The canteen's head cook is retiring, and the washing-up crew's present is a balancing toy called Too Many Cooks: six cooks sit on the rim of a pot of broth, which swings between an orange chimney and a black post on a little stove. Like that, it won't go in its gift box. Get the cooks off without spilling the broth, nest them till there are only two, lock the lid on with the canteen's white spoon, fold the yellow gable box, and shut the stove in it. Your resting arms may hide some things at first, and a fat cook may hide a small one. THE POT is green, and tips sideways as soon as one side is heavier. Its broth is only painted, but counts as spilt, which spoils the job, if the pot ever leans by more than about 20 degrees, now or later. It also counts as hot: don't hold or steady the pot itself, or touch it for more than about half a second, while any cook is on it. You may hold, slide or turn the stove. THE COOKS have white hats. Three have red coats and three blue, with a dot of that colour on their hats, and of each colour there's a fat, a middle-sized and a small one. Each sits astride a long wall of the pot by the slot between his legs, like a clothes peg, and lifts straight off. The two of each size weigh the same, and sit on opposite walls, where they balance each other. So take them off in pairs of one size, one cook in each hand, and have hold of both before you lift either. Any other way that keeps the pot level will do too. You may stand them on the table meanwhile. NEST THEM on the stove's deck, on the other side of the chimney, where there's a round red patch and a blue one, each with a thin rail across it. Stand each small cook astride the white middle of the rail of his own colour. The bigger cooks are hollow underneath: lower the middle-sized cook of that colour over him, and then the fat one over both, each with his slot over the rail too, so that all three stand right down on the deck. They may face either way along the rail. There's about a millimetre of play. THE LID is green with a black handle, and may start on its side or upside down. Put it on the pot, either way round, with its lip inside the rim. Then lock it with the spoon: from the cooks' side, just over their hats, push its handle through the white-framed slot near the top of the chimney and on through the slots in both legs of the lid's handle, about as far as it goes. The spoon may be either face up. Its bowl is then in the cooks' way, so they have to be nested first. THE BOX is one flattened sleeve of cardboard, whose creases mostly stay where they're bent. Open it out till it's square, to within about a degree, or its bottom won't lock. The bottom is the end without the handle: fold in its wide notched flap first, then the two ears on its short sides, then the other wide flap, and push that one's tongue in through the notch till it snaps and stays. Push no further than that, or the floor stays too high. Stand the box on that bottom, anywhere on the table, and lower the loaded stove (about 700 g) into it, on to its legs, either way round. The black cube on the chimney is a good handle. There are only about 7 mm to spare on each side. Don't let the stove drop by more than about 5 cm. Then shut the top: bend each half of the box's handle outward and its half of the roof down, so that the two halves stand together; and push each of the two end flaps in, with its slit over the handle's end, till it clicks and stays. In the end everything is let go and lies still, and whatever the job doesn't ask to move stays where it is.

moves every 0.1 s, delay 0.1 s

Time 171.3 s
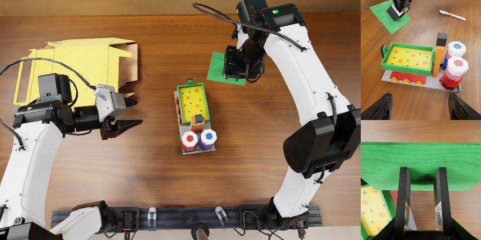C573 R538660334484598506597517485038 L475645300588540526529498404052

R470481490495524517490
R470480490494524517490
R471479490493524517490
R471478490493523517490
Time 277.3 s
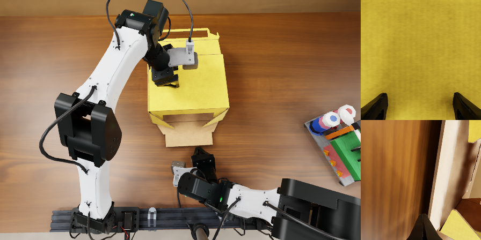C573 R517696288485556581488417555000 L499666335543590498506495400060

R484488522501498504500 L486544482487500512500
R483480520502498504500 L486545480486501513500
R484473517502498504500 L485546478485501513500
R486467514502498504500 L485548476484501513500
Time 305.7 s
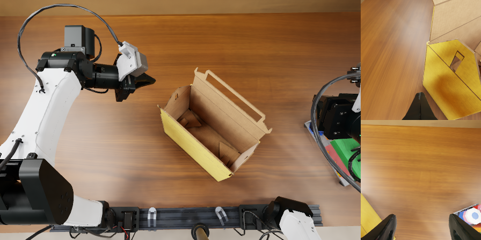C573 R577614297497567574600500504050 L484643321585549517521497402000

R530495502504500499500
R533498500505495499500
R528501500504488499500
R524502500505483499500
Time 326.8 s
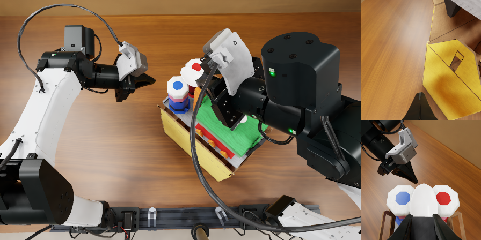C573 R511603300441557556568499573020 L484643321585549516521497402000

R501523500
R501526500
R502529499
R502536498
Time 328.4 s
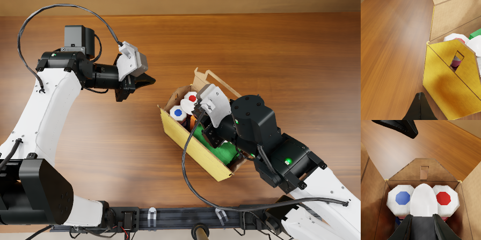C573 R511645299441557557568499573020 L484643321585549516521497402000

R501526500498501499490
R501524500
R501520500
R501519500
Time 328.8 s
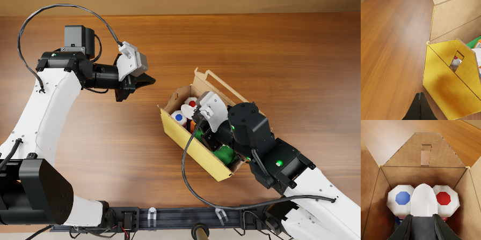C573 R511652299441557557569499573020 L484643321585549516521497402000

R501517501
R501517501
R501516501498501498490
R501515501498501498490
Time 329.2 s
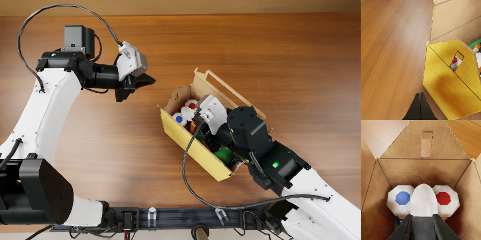C573 R512654299441557557569499573020 L484643321585549516521497402000

R500515501
R501514501
R501516501498501498490
R502517502
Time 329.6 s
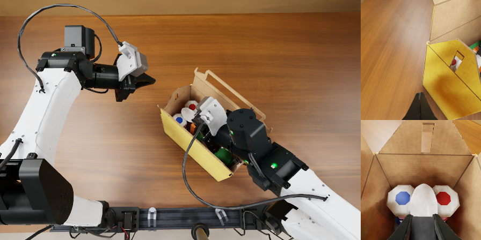C573 R512656299440556557569499573020 L484643321585549516521497402000

R501515502
R501513501498501498490
R501512501498501498490
R501510502498501498490
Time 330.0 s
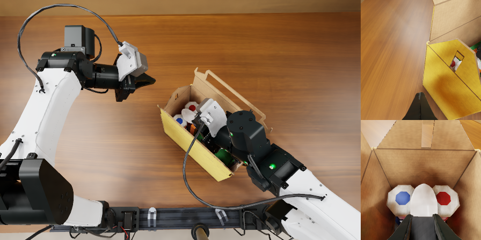C573 R512658299440556558569499573020 L484643321585549516521497402000

R501509502498501498490
R501509502498501498490
R501507501498501498490
R501506501
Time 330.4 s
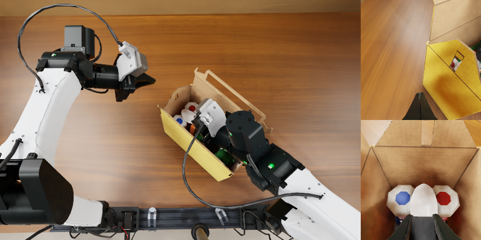C573 R512659299440556557569499573020 L484643321585549516521497402000

R501505501
R501505501
R501505500
R501505500
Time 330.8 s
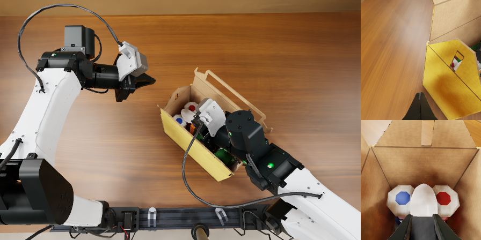C573 R511659299440556557569499573020 L484643321585549516521497402000

R501504500498500499515
R501504500498500499515
R500504499499500499510
R501502499
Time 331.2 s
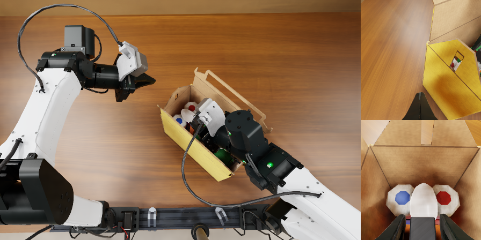C573 R511659299440556557569499573034 L484643321585549516521497402000

R501502499
R501502499
R499489501501500500500
R498476503503500502500
R498465504503500502500
R500462502
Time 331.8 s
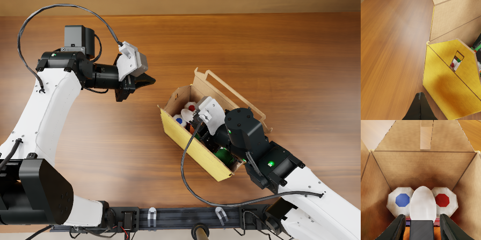C573 R511656300441557557569499572034 L484643321585549516521497402000

R504460500499499498500
R506458501497499496500
R506452502496498495500
R504453501495497494500
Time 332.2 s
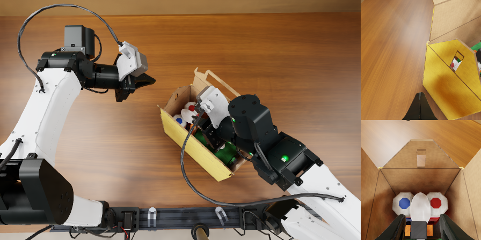C573 R513644300444563554570500572034 L484643321585549516521497402000

R505455497494497494500
R506455495494497494500
R510457491495497494500
R512459489495497494500
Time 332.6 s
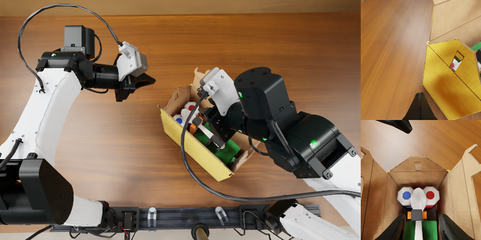C573 R517627297452574546570501572034 L484643321585549516521497402000

R515466492495498494500
R517470498496498495500
R510483502498498497500
R502493502500497499500
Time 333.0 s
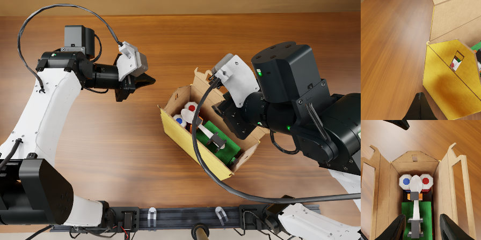C573 R523616296458580543571500570034 L484643321585549516521497402000

R498501499500496500500
R499503498499497500500
R499503498499497500500
R499502498499497500500
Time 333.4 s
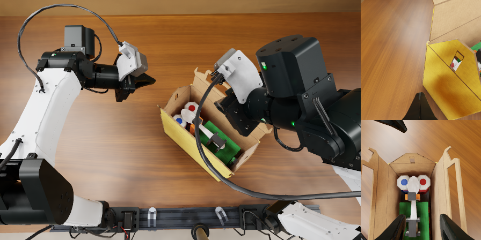C573 R523616296457580543570500571034 L484643321585549516521497402000

R499503498
R499502498
R500502499
R500502500
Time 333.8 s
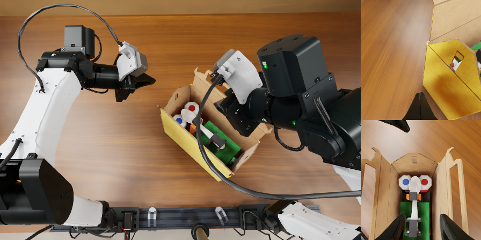C573 R522616296456580541569500573034 L484643321585549516521497402000

R500502500
R500502500
R500502500
R500502500
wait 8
R504502503500500499516
R506502506499500499516
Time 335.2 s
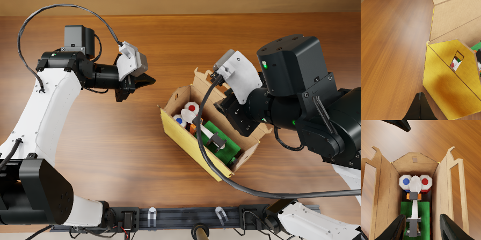C573 R523616296456580541569500573038 L484643321585549516521497402000

R515504515499500498508
R520504522498499498500
R520504524499497498500
R515501521500495498500
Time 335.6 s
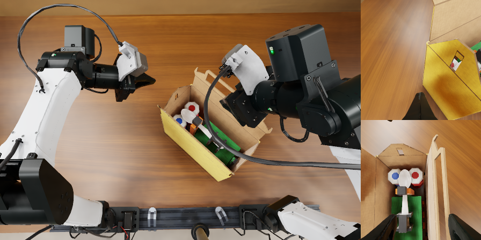C573 R530622302462584537572502569049 L484643321585549516521497402000

R507494513502495500500
R502496507503495500500
R500498504502496499500
R501502503501498498500
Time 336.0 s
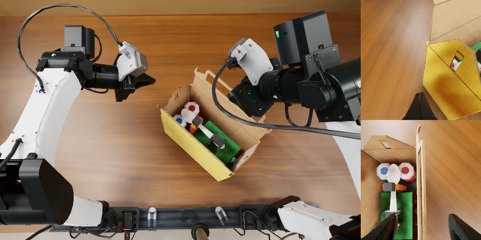C573 R532624305463586535570502571049 L484643321585549516521497402000

R501505504
R502506503500499498500
R502507503
R501507503500499497500
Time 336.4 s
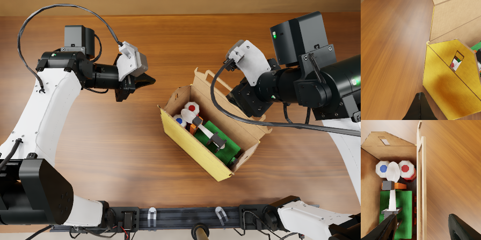C573 R532626305464587533569502572049 L484643321585549516521497402000

R500508503
R500506503500499497500
R500504503
R500501503
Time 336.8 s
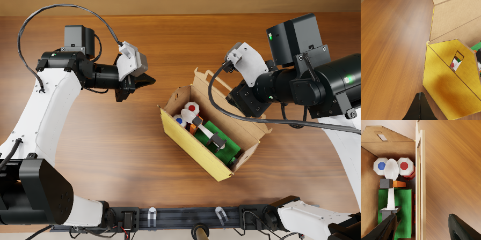C573 R533628305465588531569502572049 L484643321585549516521497402000

R501500502501500499460
R501499502502500499460
R500499502502499499472
R500499501501499499491
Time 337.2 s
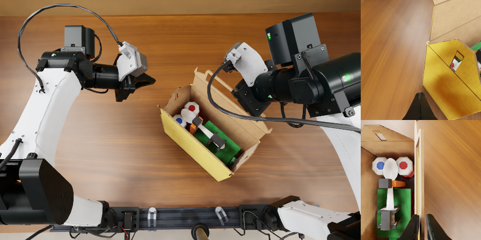C573 R533628306465589531569502572007 L484643321585549516521497402000

hold
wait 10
R496498497
R491496493501500501497
R486498487
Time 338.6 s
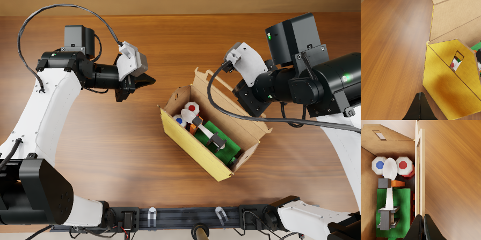C573 R533628306466589531569501573004 L484643321585549516521497402000

R483499482500500500497
R481503479
R481507479498501500498
R483512479497502499498
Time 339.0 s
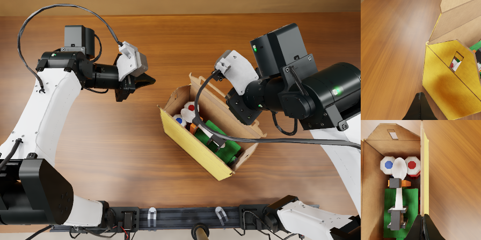C573 R527629300467589531567499574003 L484643321585549516521497402000

R485515481497502499498
R488519485497502498498
R492521489498503498498
R495524493498503498498
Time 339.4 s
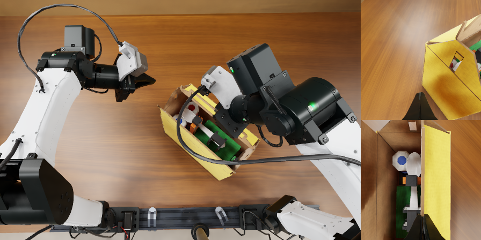C573 R522635295468591528567501574003 L484643321585549516521497402000

R498526495498503497498
R500517497499503497498
R502507499501503498498
R502500500502503499528
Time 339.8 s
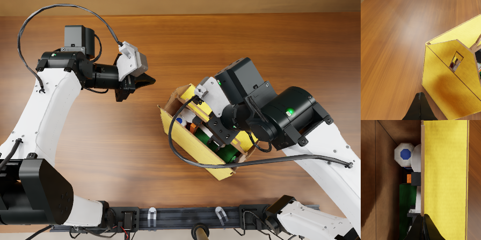C573 R521642293470592525567502574003 L484643321585549516521497402000

R502499500502502499528
R501498500502502500518
R500497499
R499497498
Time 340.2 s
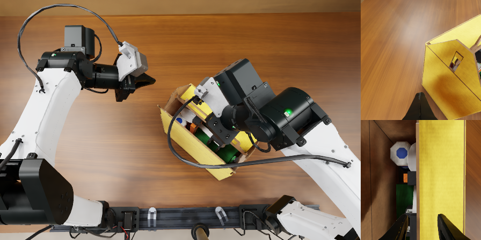C573 R522643294472592526568500573030 L484643321585549516521497402000

R499496498
R499486499502500503500
R498476500503500504500
R499463499504500505500
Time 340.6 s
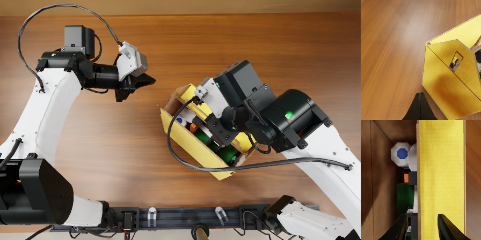C573 R522642293472592527569500573030 L484643321585549516521497402000

R499451499505500507500
R502447499506500509540
R505447499506500509540
R504457499505500508540
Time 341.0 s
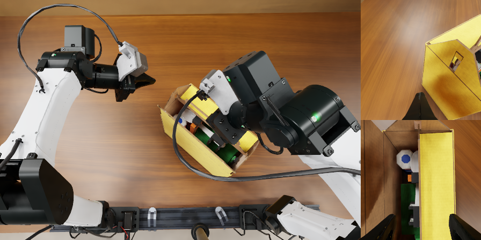C573 R523628292468590531569500572069 L484643321585549516521497402000

R502459494506500507527
R500460487506499505515
R496466482505499504500
R493473480504499504500
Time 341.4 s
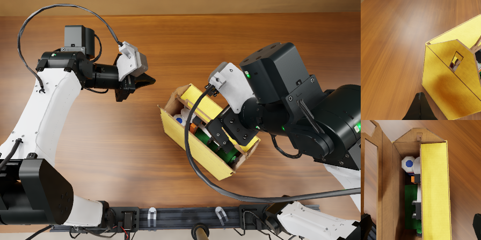C573 R523618288463586535568500573095 L484643321585549516521497402000

R492497482500501500500
R493514484498502498500
R496527489496503496500
R498532494495503495500
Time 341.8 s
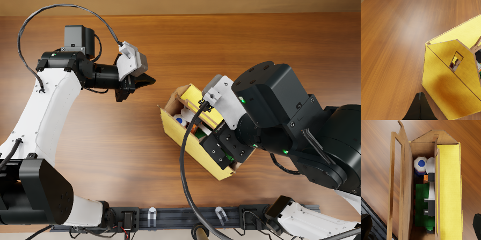C573 R520619282463587534567500574095 L484643321585549516521497402000

R499534499494502494500
R499536500493501493500
R500535500493501493500
R499535501492500493500
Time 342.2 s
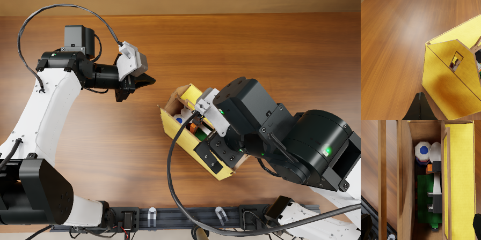C573 R520630281470591529569500573095 L484643321585549516521497402000

R504525506494500495487
R508516512496499498487
R509508513498499499482
R507506510498497500488
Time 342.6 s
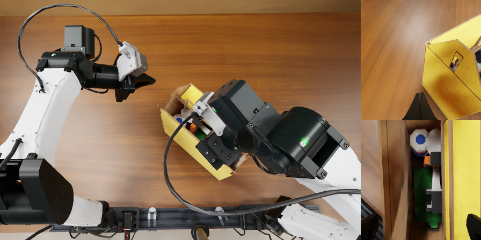C573 R522637283474593526570500571077 L484643321585549516521497402000

R505506507498497500484
R505507507498497500489
R506508506499497500485
R506509506499497500490
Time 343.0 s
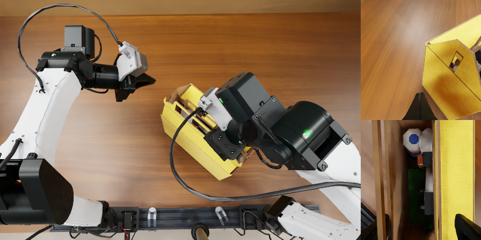C573 R524638285474593525570500572059 L484643321585549516521497402000

R506510505499498500487
R506510505499498501491
R505512504499498501490
R505513504499498500494
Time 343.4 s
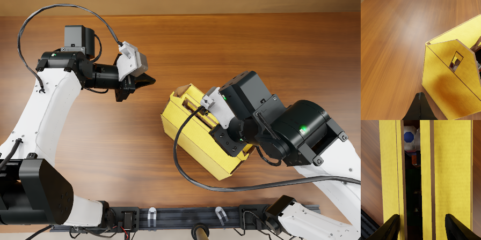C573 R525642287474593525570500572041 L484643321585549516521497402000

R504514502499498500493
R504514502499498500495
R503515501499498500495
R503517500
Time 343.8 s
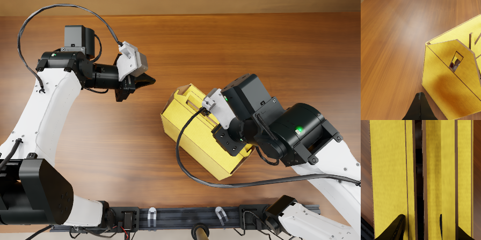C573 R526645288473593526569500572033 L484643321585549516521497402000

R503514500498499499488
R503511499498499498489
R502506500499499499487
R502504500499499499492
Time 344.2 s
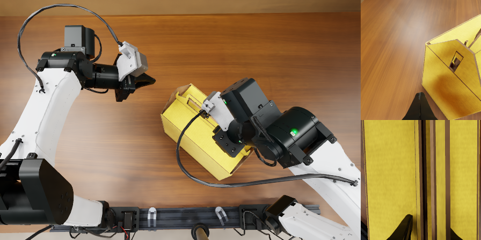C573 R526649288474593525569500572017 L484643321585549516521497402000

R502503501
R502503501
R502502501
R502502500
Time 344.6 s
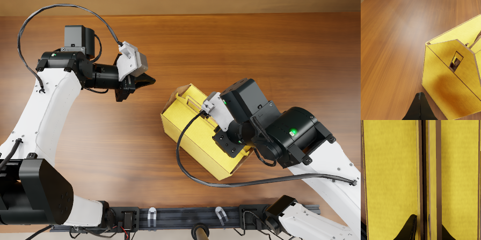C573 R526649288474593525569500573014 L484643321585549516521497402000

R501502500 L505501497501501500500
R500502500 L509502495500502501500
L511503492
L513503489500501503500
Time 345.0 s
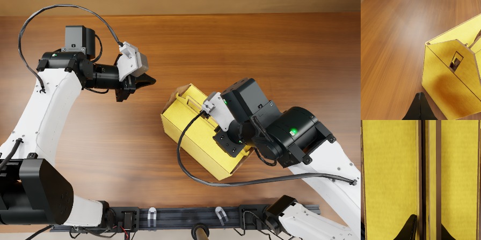C573 R526649288474593525568499573014 L485644321586549515520497402000

L512502487501499502500
L511496488
L509495488
L506496492
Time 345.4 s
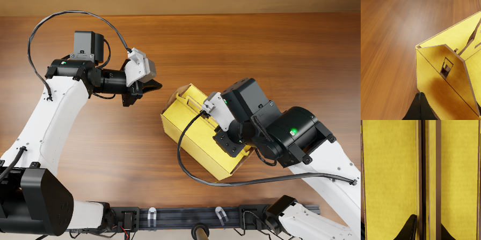C573 R526649288474593525568500573014 L488645318585550516519498402000

R500501500500500500486 L505498493499499500500
R500501500500500500486 L506498493
L507497492
L508495491
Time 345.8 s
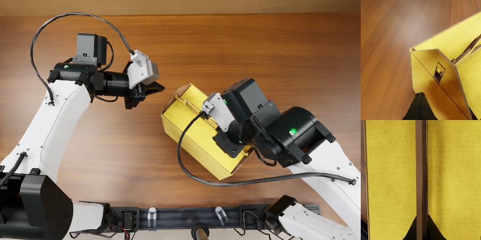C573 R526649287473593524568501573004 L490645316585550515520496402000

L506496492502499500500
L504497494
L502498496
L501498497
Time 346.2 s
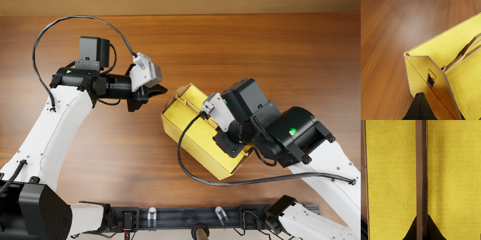C573 R526649287473593524568501573004 L492644314586549515520496402000

L501498498
L501498498
L501498498
hold
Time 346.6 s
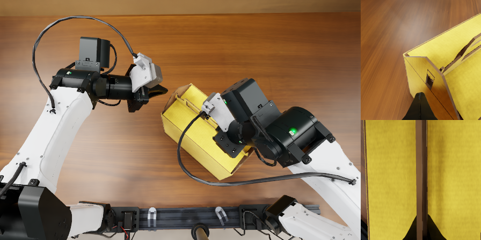C573 R526649287473593524568501573004 L492644314585549516520497402000

hold
hold
hold
R501500501500501499519
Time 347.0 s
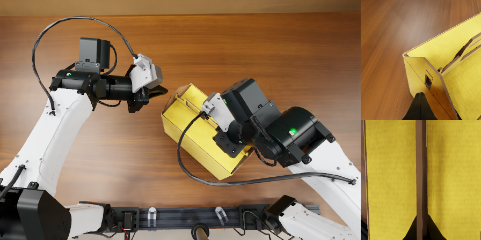C573 R526649287473593524568501573004 L492644314585550517521497402000

R501500501500500499519
R500500500500500500513
R498499499
R498499498
